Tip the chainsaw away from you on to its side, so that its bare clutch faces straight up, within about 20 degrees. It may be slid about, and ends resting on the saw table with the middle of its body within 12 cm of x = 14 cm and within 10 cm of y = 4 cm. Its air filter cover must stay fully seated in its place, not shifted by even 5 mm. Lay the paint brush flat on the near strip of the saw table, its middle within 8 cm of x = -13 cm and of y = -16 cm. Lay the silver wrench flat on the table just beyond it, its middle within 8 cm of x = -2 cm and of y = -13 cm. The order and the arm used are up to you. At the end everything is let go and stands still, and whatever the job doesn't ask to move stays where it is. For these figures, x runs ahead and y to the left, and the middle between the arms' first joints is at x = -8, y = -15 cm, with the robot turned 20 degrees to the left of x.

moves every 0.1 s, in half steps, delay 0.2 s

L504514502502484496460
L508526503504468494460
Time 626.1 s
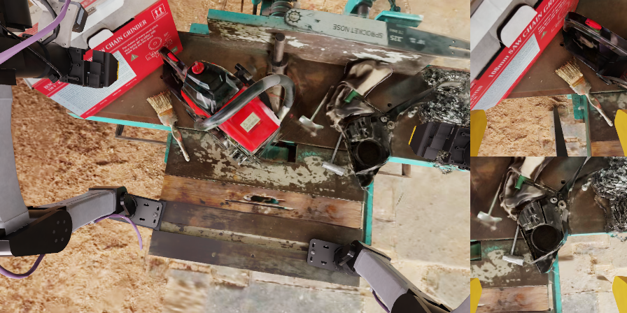C579 R601628285508589545598501480093 L430627324509588546598501479093

L532562492501450486464
L553582480503440482484
L566600471503434478492
L570606473502428476500
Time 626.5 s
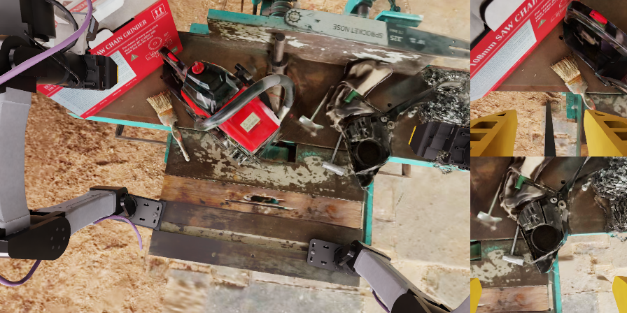C579 R601628285508589545598501480093 L434637322506591541600497491042

L571610477502428476500
L575614477502430474500
L567604477503438478500
L559592478501446480500
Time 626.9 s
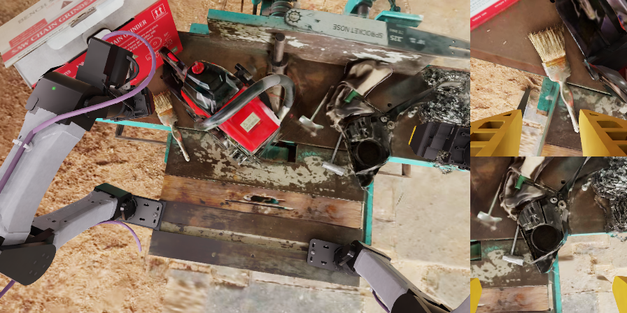C579 R601628285508589545598501480093 L447659313503594534598491517039

L539562485503462488500
L523546488500476496500
L510524497502486500500
L502510504502490502500
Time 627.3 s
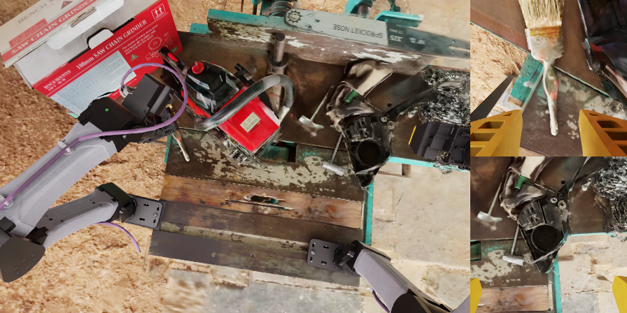C579 R601628285508589545598501480093 L456675307503595530592486536039

L496502506504492502500
L494500504502494504500
L494500502502496504500
L494502500502498506500
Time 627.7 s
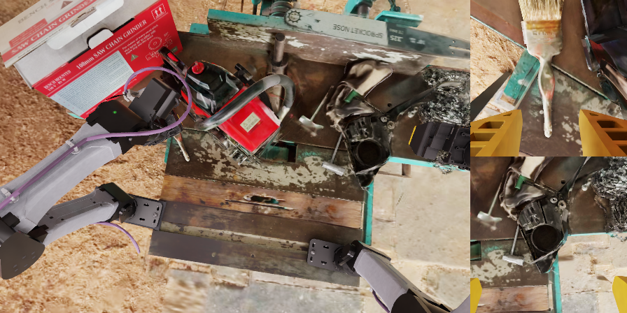C579 R601628285508589545598501480093 L458677307503595530591484539039

L494502500
L496502500
L496502500
hold
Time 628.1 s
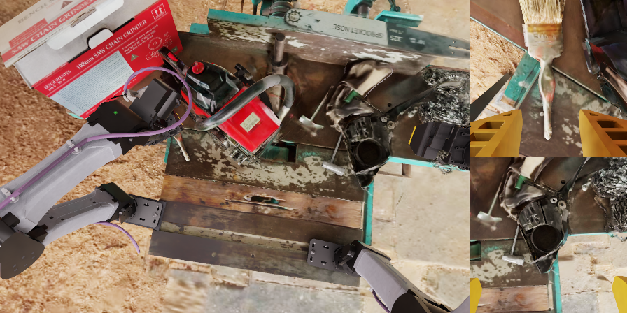C579 R601628285508589545598501480093 L457677307502595532590485540039

hold
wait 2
L507512520504502496500
L517522543509504491500
L516558563511502491500
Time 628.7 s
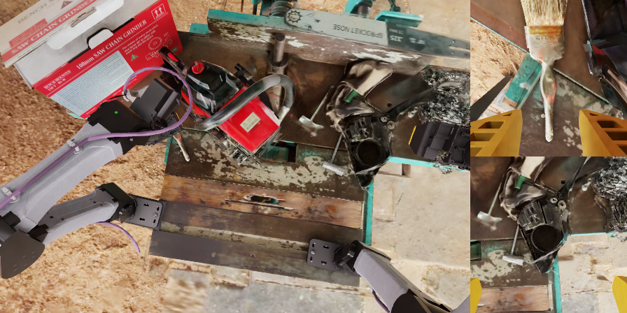C579 R601628285508589545598501480093 L457677307501595532590486540039

L515584577511502491500
L510590557508502493500
L511580537506504494500
L511552519503504492500
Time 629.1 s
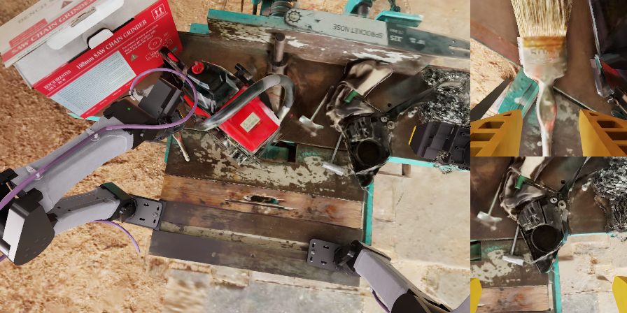C579 R601628285508589545598501480093 L456689313499595532590487542039

L507538510502504494500
L507518510502504494500
L509506507502504494500
L509500509502504494500
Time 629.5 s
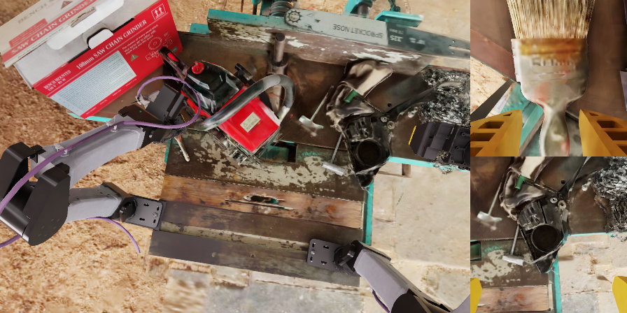C579 R601628285508589545598501480093 L456700314498595531590489542039

L509498507500502494500
L506500506500502494500
L506500506500502494500
L506498504500504494500
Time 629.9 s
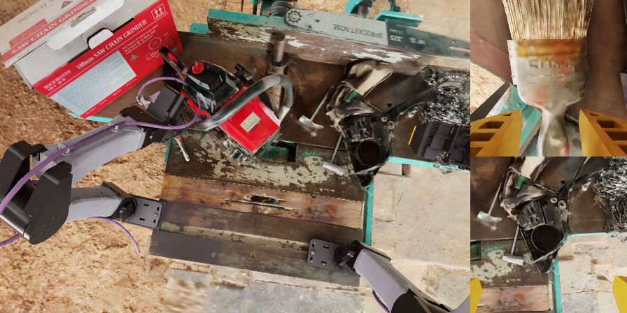C579 R601628285508589545598501480093 L456700315498595532590488542039

L506500502
L504500500
hold
hold
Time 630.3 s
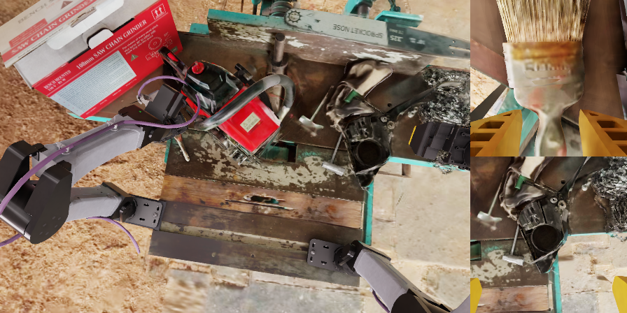C579 R601628285508589545598501480093 L456700315501595532590486541039

hold
hold
L500500500500498500461
L500500500500498500461
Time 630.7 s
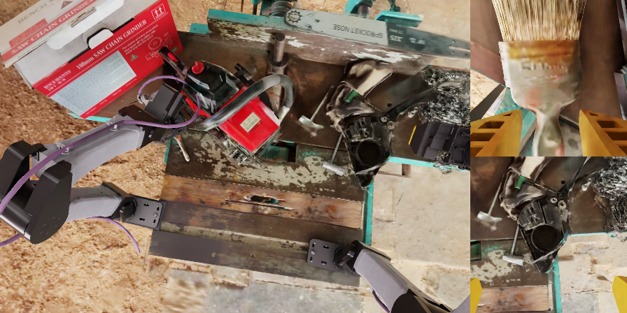C579 R601628285508589545598501480093 L457700315502595531591485540039

L500500500500498500481
L500500500500498502481
L500500500500498500481
L480488473492500507490
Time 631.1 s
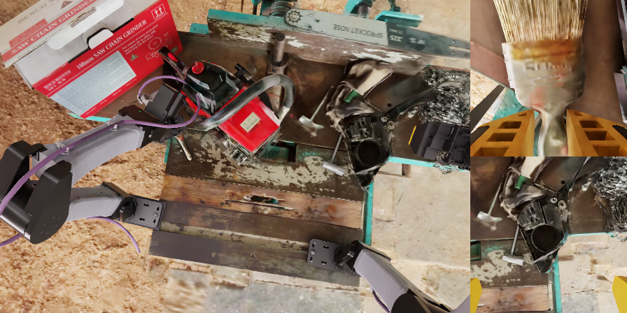C579 R601628285508589545598501480093 L457700315502595531590485540019

L460476449485500511490
L440434420487494509490
L425400399490488507490
L466416376498494504490
L508452359498502504490
L545490339494530506490
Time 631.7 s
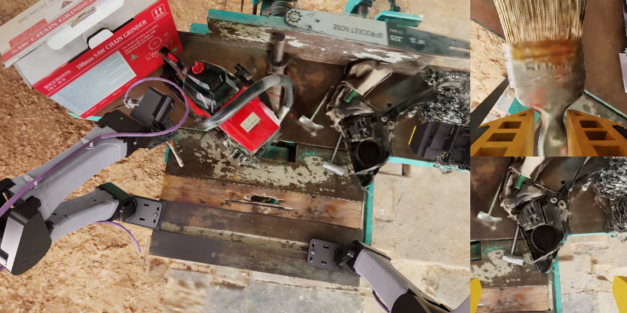C579 R601628285508589545598501480093 L451689307502595532589484542019

L545506337497544508490
L541502343503556508490
L546496349506564504490
L547494361506576504490
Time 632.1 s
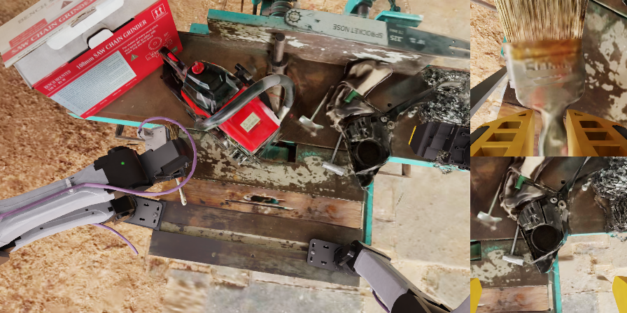C579 R601628285508589545598501480093 L463686280513595528597483515019

L547494372508584501490
L551488392508590499490
L563480399506598494490
L568474409503604488490
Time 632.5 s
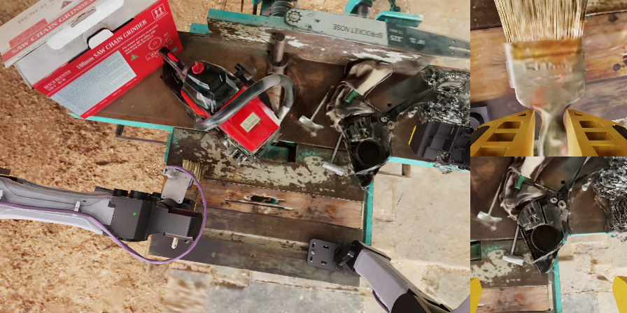C579 R601628285508589545598501480093 L470688255520596520594487467019

L564474409499610488490
L557476418499612490490
L555476420497614490490
L555476422497616488490
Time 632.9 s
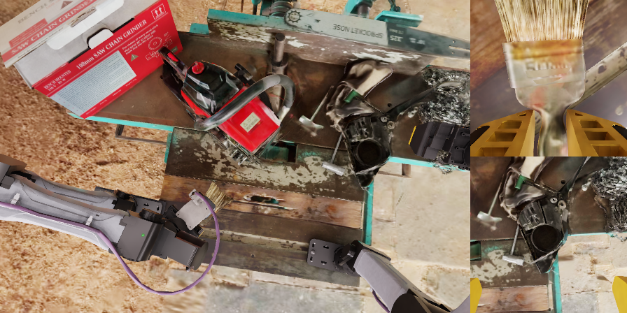C579 R601628285508589545598501480093 L476688242527596509567488426019

L555478422495616486490
L559490426493610482490
L565500427493604480490
L558522444493576482490
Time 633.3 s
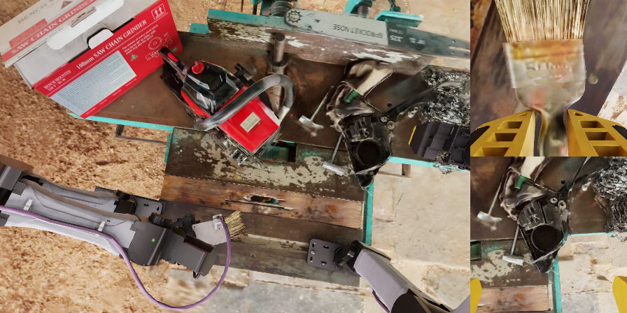C579 R601628285508589545598501480093 L481689233527596494520488403019

L551538456493552482490
L532538472493528488490
L509540487496514496490
L503522492496508498490
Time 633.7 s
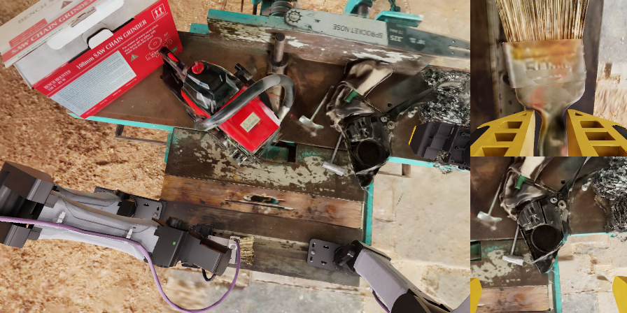C579 R601628285508589545598501480093 L486696227524596484486487402019

L507506491496506496490
L505500492496504498490
L504500494496504498490
L502500494
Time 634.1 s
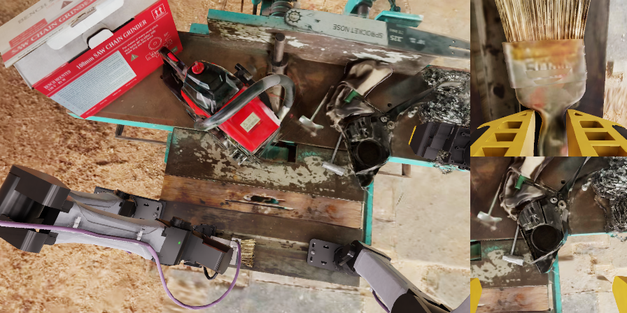C579 R601628285508589545598501480093 L486700226524595483483487402019

L502500494
L502500494
L502500496
hold
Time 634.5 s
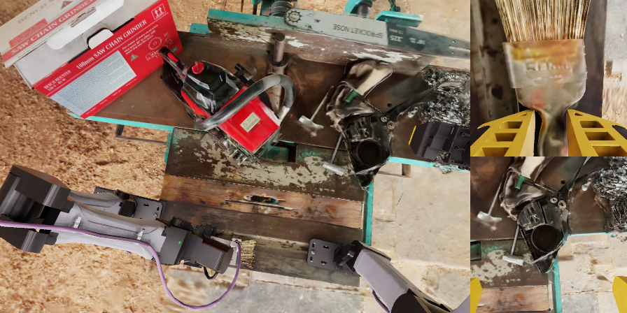C579 R601628285508589545598501480093 L486700226524595482482486403019

hold
hold
hold
R500500500500500500460 L502500500500500500527
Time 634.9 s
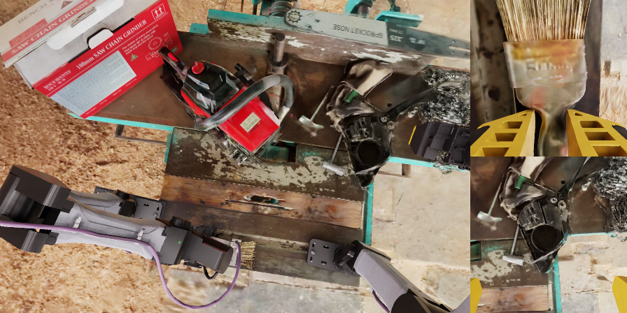C579 R601628285508589545598501480093 L486700226524595481481485403019

R500500500500500500460 L502500500500500500527
R500500500500500500470 L500500500500500500522
R500500500500500500490
R500500500500500500495
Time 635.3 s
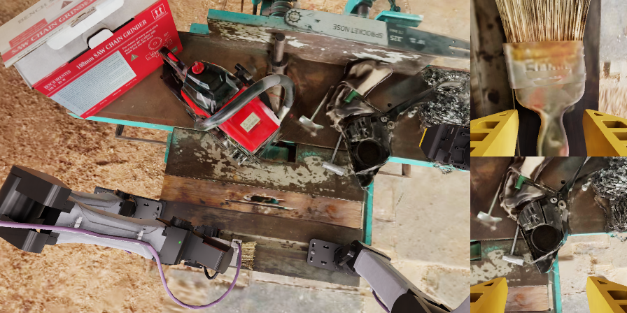C579 R601628285508589545598501480051 L487700225525595480481485403044

hold
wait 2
R492514501496484496500 L477484514505500508500
R482526501494466494500 L455468523507500516500
R466560500483440489500 L451424545513500507500
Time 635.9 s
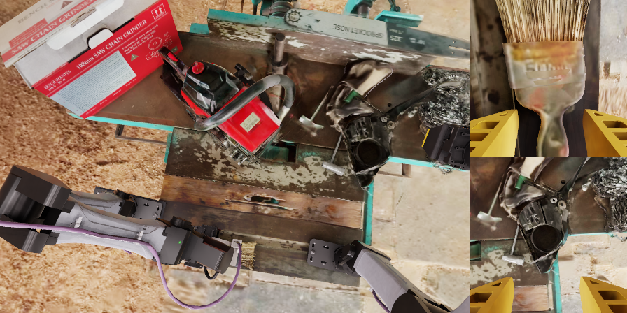C579 R601628285508589545598501480044 L487700225525595480481485403044

R452584501477418488500 L456382563516498495500
R440598502473406486500 L477364598522492468500
R436602504473400486500 L487370627531486450500
R438604506475400484500 L482388650540482445500
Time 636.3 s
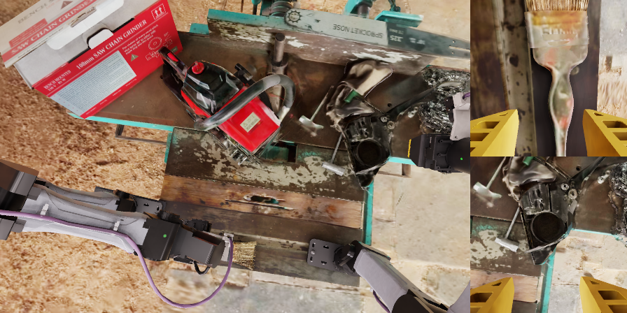C579 R597639284502593536600496505044 L482690231526595483482487403044

R442608506475402484500 L478404652545482447500
R444608504475404480500 L478412652548482447500
R448608504474406476500 L484410647550484446500
R452602499476414476500 L488400649554484444500
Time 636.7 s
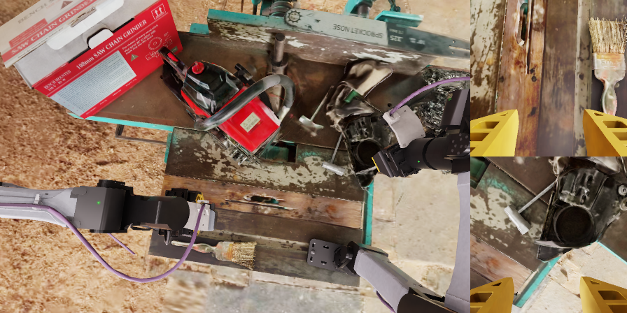C579 R587656284493598519585496552044 L481669253558581500494504400044

R456594495478422477500 L496384647556484440500
R469570490483444485500 L499390634552486444500
R477548488483462489500 L500392618551488448500
R491526489489478493500 L502420582539492461500
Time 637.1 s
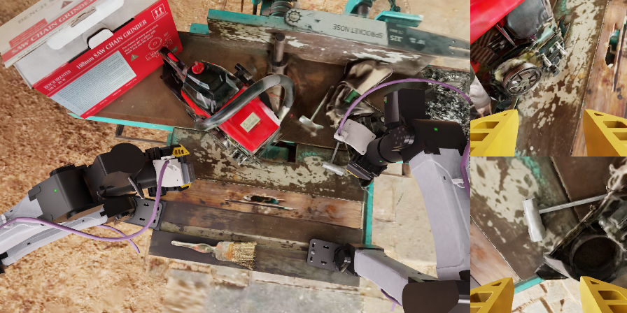C579 R577673284497600505556498583044 L476657281572561533521526406044

R495514488492486495500 L502442556528494474500
R499508486492492497500 L508456524519502483500
R499506484492492499500 L509464511515504487500
R499506484492494499500 L510470505511504489500
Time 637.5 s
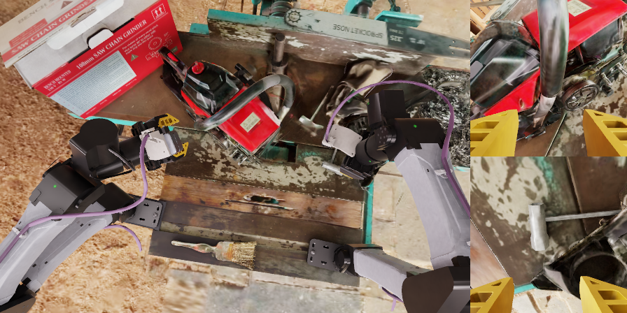C579 R575676284500600502547498588044 L473650295575545549535535413044

R499506484492494499500 L510476503509504491500
R499506484492496499500 L508478503507502491500
R499506484492496499500 L508478503508502493500
R499504486492498499500 L506482502508502493500
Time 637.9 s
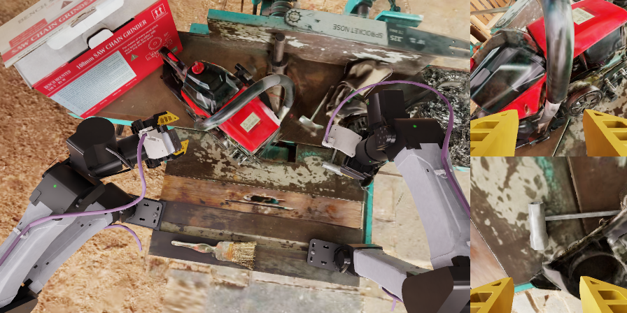C579 R576677284500600502545498589044 L474649296576542549535537414044

R499502488494498498500 L504486502504502496500
R499502490 L502492500
R500500494 L502496498
R502500496
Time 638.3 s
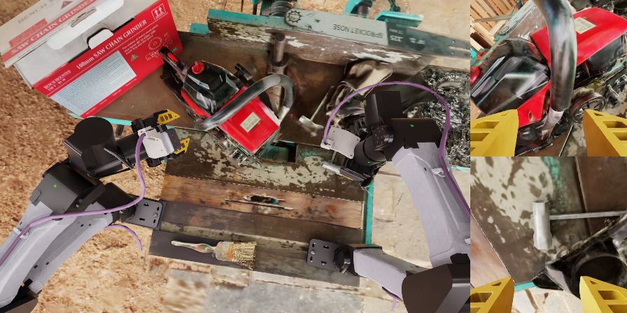C579 R575677283501600500544500590044 L474647296578538549536538415044

hold
hold
hold
hold
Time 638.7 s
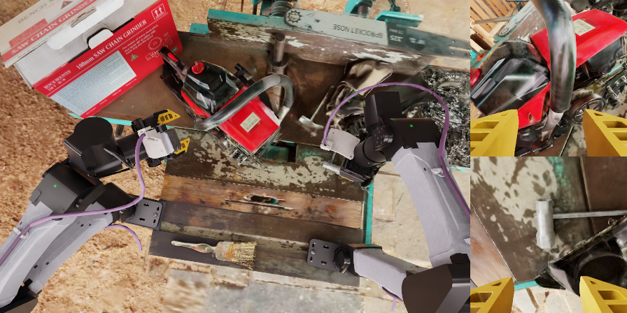C579 R575677283501600499544501590044 L475647296578538549535538415044

R501516512506500502500 L515498515506494496505
R500534524512498501500 L532498530511490491505
R502572524514496501500 L553518539507490491500
R502600530516496501500 L561536544504490496500
R502602526514498501500 L551542539498492500500
R502588528512500501500 L538536531498494502500
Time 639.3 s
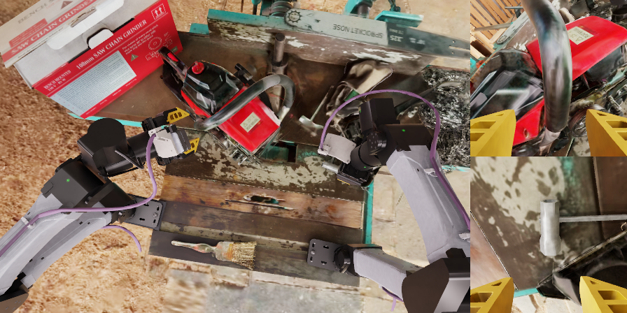C579 R575685280501600497542502591044 L481649298580536548534539415049

R502558528512500501500 L520514523500492498500
R502540524510502501500 L509502513502492498500
R501522522510502501500 L501494508502492496500
R501510520508502501500 L499496508502494498500
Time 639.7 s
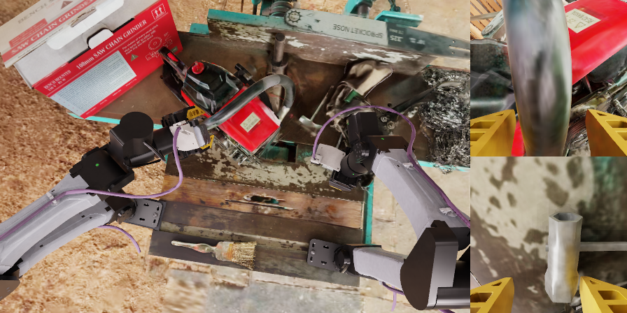C579 R575699278501600495541504591044 L487656301578540547533538413049

R501504522508502501500 L497500508500494498500
R501502520508502501500 L496500506500494498500
R501502520508502501500 L496502506500494500500
R501500520508502501500 L496504504
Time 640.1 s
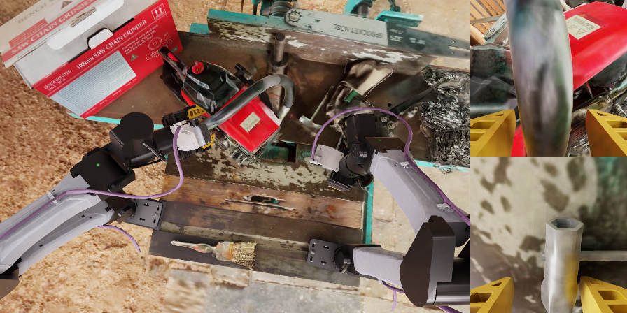C579 R575701278501600495541504591044 L488655301579539548533538414049

R501500516506500502500 L498504502
R501500512
R501500508
R500500504
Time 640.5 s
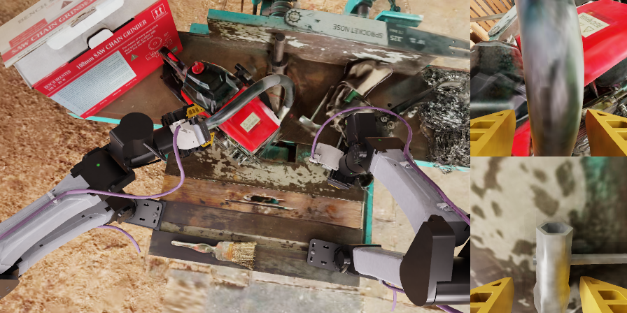C579 R575701280501600498541502591044 L487656302578539550536538415049

R500498504
hold
hold
hold
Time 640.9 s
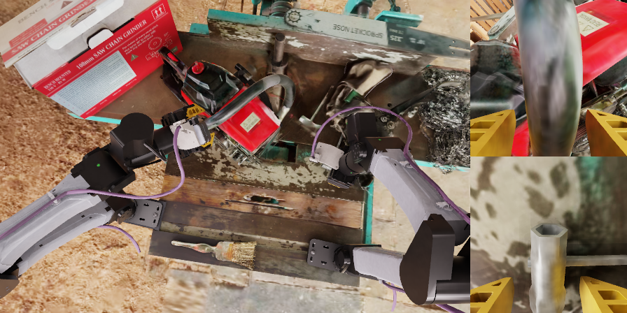C579 R576701281501600498541501591044 L487656302578539550536538415049

hold
R498498502500500500460 L500500500500500500460
R498498500500500500460 L500500500500500500460
R498498500500502500477 L500500500500500500470
R498498502500502500476 L498496504504500502477
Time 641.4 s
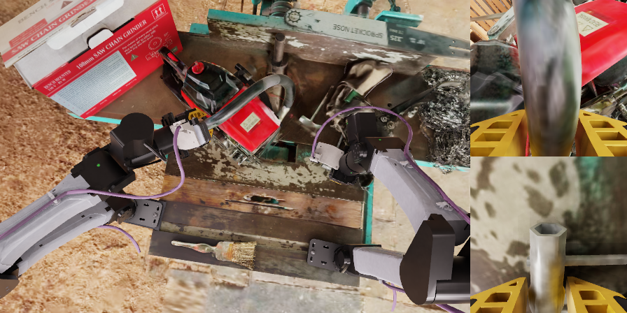C579 R576701281501600498541501591024 L487656302578539549535537414027

R498498502500500500476 L498496504504500502477
L498496504504500502477
R493496490500502500490 L494496498502498504490
R491494481 L491494493500496506490
R486494467500504500490 L487484487498494506490
R481494453 L483476479499492508490
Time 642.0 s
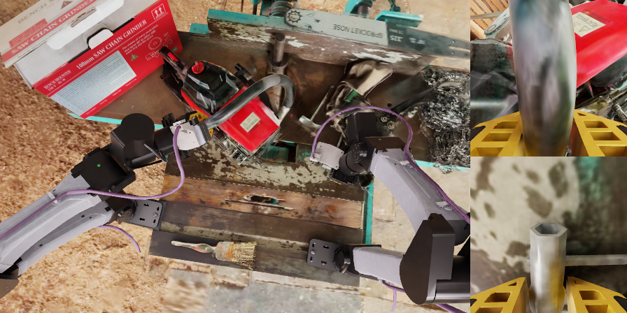C579 R576701281501600498541501591024 L487656302578539549536536414024

R474494438 L480458469498492506490
R471494432498506500490 L477442461500492504490
R473494424496506500490 L481434453502490498490
R474496416492508499490 L486424445503492492490
